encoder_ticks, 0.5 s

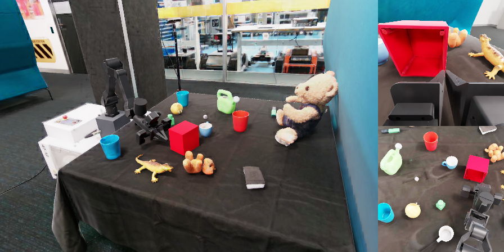R joints -24 126 57 51 -8 -3, 508 -205 39, 91 -26 -31, -28 -96 0, 1. Camera 1005 -913 536, -42 79 -46, 90 44 -7
1770,3485,2700,2627,1958,2018,1

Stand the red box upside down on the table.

1785,3469,2968,2097,2001,2014,16
